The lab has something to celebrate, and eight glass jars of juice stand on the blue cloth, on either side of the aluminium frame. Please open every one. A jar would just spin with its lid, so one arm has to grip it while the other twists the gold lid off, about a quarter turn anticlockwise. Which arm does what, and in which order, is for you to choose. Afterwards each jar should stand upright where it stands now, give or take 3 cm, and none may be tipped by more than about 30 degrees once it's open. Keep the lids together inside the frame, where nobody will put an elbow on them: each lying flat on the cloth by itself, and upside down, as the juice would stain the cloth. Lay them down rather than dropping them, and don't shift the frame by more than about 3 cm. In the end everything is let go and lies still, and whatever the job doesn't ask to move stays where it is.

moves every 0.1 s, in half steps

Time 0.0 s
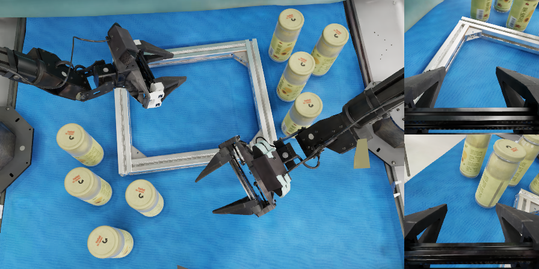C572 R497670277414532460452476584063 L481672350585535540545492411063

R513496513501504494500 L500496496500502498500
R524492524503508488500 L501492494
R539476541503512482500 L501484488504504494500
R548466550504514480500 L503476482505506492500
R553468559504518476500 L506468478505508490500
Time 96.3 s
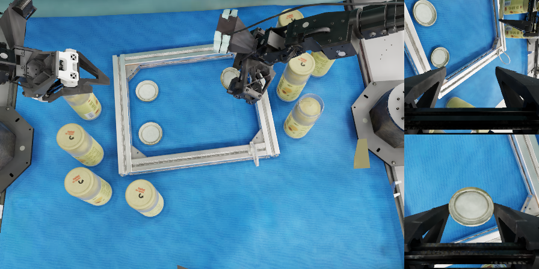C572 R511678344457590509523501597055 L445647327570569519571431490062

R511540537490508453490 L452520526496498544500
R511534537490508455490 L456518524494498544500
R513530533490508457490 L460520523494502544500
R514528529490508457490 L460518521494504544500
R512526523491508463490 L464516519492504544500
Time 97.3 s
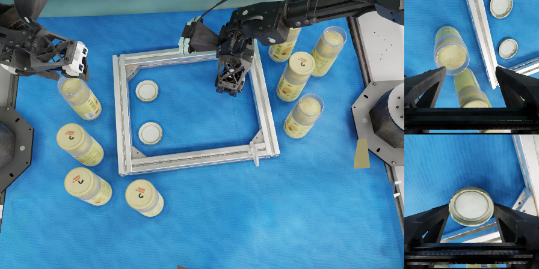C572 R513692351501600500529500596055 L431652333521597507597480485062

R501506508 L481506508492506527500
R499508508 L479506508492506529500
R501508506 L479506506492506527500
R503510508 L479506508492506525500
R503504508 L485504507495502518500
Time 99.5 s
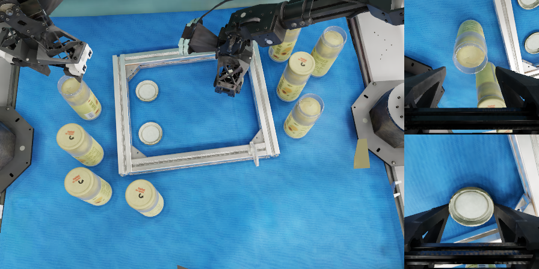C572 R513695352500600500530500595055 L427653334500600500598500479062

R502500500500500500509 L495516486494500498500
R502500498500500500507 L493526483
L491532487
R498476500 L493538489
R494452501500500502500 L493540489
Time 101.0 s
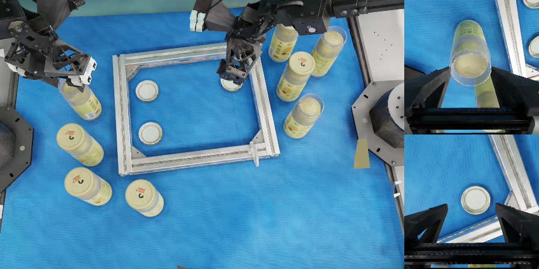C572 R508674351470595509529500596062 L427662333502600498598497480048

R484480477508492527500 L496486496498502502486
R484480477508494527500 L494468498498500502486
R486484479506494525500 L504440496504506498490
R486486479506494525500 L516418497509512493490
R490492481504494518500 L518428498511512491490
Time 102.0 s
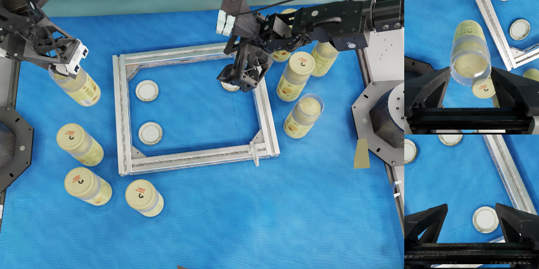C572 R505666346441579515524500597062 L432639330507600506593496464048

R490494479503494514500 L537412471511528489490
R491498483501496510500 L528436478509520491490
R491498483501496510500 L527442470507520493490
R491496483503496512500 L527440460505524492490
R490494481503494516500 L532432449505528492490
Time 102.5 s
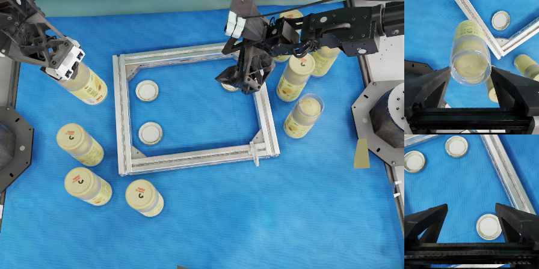C572 R504663345433572515523500597062 L438626323512599509586494450048

R492498481503494510500 L525448462504522494490
R491498483501496510500 L520454454500524496490
R491498483503496512500 L519456441498526500490
R490496481503494514500 L522454428496530500490
R492498481503494510500 L517464441498526498490
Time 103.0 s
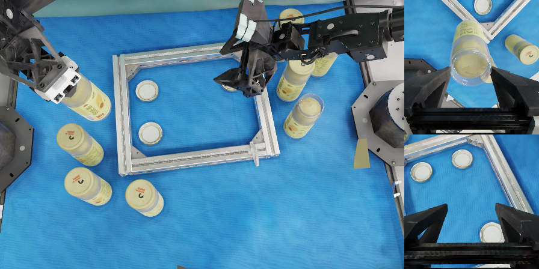C572 R503660343425565516521501598062 L442618311513599506576494435048

R492498481501494510500 L513470439496524498490
R491496483501496512500 L512474431494526499490
R490496481503494514500 L513474417492530501490
R491498483501496510500 L510478435492524499490
R494500481501496508500 L510486435492522499490
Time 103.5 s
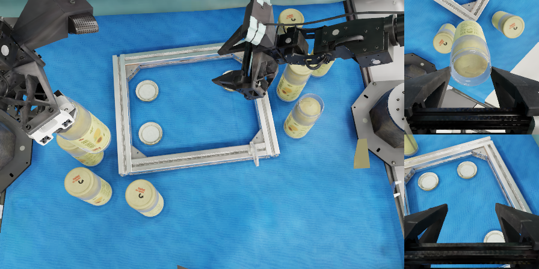C572 R502658341419557515520501598062 L445614298511599499564492424048

R492498481503494512500 L510490427490524499490
R492496481503494514500 L509492412490530501490
R493498483501494510500 L506490432492524499490
R492498481501496510500 L504500434492520499490
R492498481503494512500 L506508430490520499490
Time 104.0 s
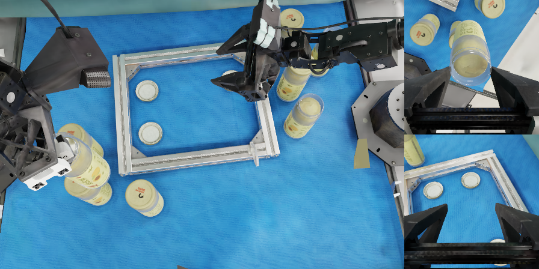C572 R501655340414548515518501598062 L446616284507599492552490415048

R492496479503494514500 L509514416490524499490
R493498483501496510500 L504506434492520499490
R493500483501496508500 L505518442494516499490
R492496481501494510500 L507530442494516498490
R492496481503494514500 L507544436496518500490
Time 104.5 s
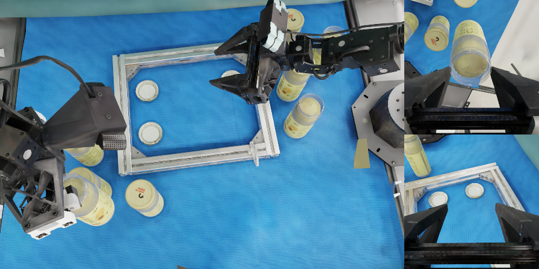C572 R501652338409539514516501599062 L449622270504599488541487410048

R493500483501496510500 L500534448498514502490
R494502481501494510500 L500544458502514502490
R494502481503494510500 L501554464504514500490
R494502481503494512500 L503568464506516501490
R493510483501496506500 L498546472504512500490
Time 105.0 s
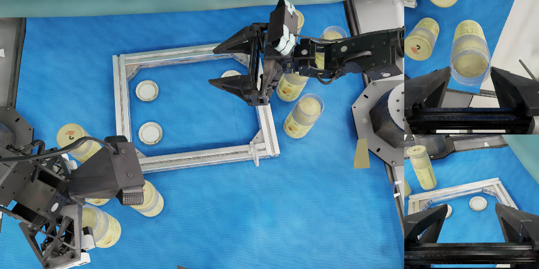C572 R500648336405528513514501599062 L450635262501600490534490406048

R493510483501496508500 L500548476504512500490
R494508479501494510500 L500556480506514499490
R494508481501494510500 L500558480506514499490
R492506479503494512500 L500558480508514499490
R492506479503494512500 L499558484508512499490
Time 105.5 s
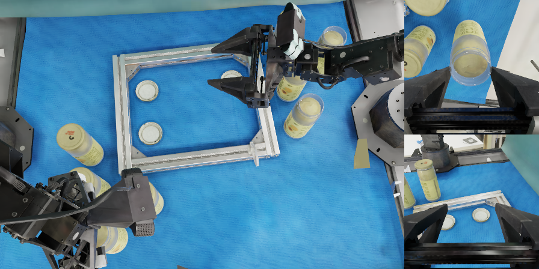C572 R499646335402518512513501599062 L451646258500600495528495404048

R494510481501494510500 L497544488506510499490
R496508482501494508500 L497534490504510498490
R495510484501496508500 L495530492504510498490
R495510484499496506500 L497526494502508498490
R495514484 L497516494502506498490
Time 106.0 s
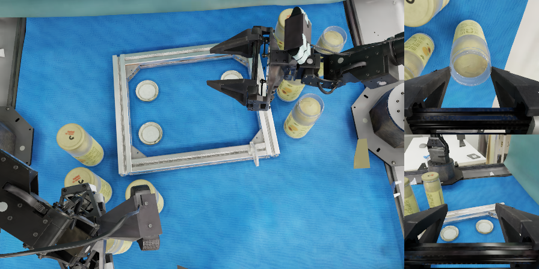C572 R499642333401507510511501599062 L452657257499600500523500403048

R495514484502496502500 L496512496
R495516484502496504500 L494510496
R495514484502494504500 L494510496
R495514488 L494506496
R495516488500496502500 L494506496
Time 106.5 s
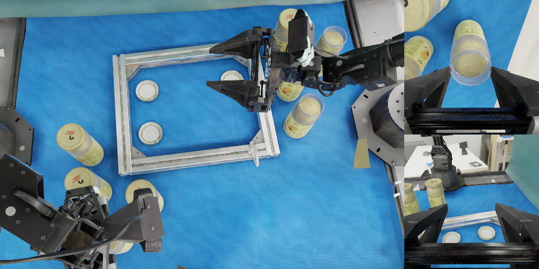C572 R499641332400501509509501600062 L452661257499600500523501403048

R495518490500496502500 L492508495
R495516490 L492506495
R497520488 L494500496
R497522490 L494498496
R497520492 L492500497
R497522490 L492500497
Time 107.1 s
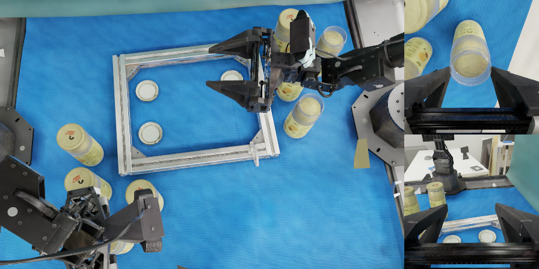C572 R499640331400499509509501600062 L452662257499600500523500403048

R497524490 L494500498
R497518492 L494500496
R498508496 L494498496
R500504498 L494500496
L496500498
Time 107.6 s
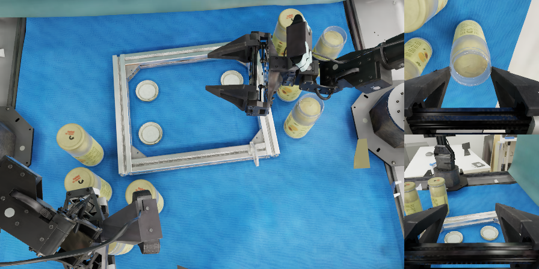C572 R498643330400501508508501600062 L451662257500600500522500402048

hold
L496500498
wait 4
L500500502500500500515
L500498500498500500515
L500498500500500500511
L506496502
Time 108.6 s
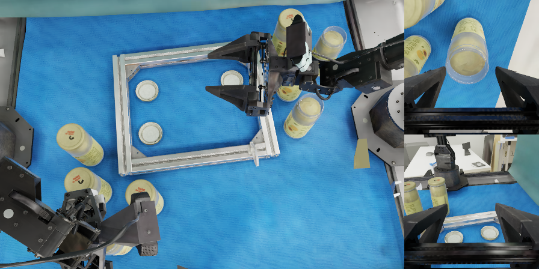C572 R498643330400501507508501600062 L450662256499600500521500402062

L506476501498500496500
L506458501
L506438501
L508424501
L494440528500508498500
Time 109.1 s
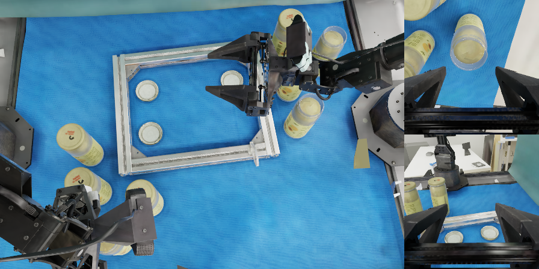C572 R498643330400501507508501600062 L450654257499600500519500402062

L481458555504516500500
L484476549504512500500
L483494561504516502500
L474502572502524502500
L479504562502518502500
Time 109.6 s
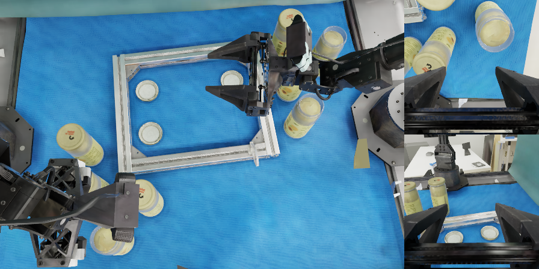C572 R498643330400501507508501600062 L445650266498600502503502400062

L483506559500520500500
L484508553500526500500
L484508547498522500500
L487508541498520498500
L489510537498518498500
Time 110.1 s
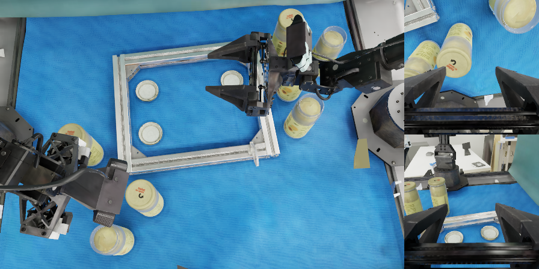C572 R498643330400501507507501600062 L440651276499600501481501402062

L491508531498516500500
L494508528498512500500
L498506518498506500500
L499506516498504500500
L497506516498506500500
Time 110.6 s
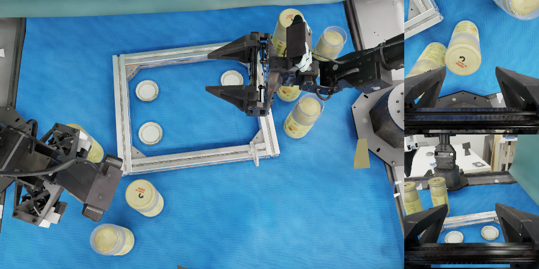C572 R498643330400501507507501600062 L438652280500600500470500404062

L496506520498508500500
L496506522498508500500
L498506518
L501504512
L501504506
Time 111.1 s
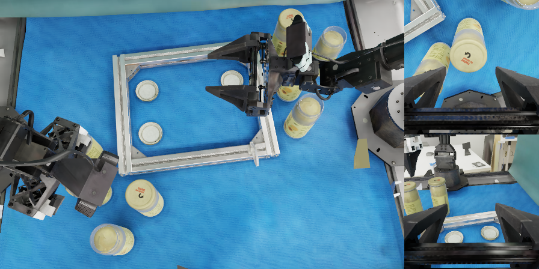C572 R498643330400501507507501600062 L437652282501600499465499406062

L501504506
L503504506
L503504506
L504504504
L502504502
hold
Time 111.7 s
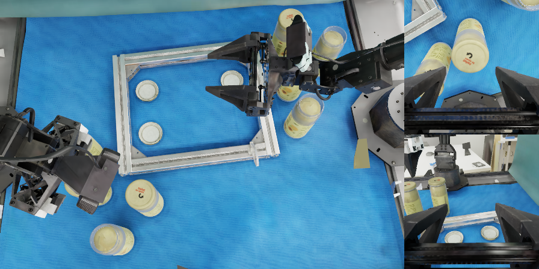C572 R498643330400501507507501600062 L438653283501600499466499406062

hold
hold
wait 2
R496502500 L500516502502502502500
R494504501 L498534504
R488506503 L498544504
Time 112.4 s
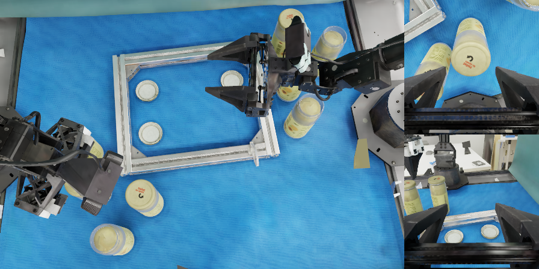C572 R498644330400501507507501600062 L437655283499600499466499406062

R482506502500502498500 L500546504
R476502504 L500540502
R470502503500500498500 L500532502
R468508503 L498520502
R466506503500500496500 L500510500
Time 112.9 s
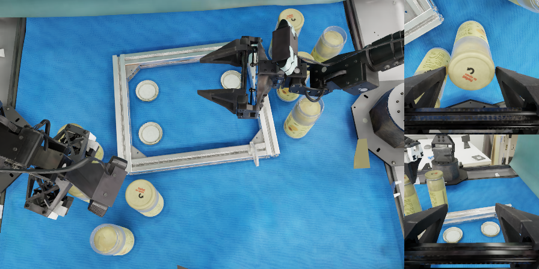C572 R494648330400505508508501600062 L437663283499600500466499406062

R465506507 L500504500
R463508507500502498500
R461510507500502498500 L500498500500498498478
R461510507500500496500 L500494500500498498478
R459510507 L500494500500500498487
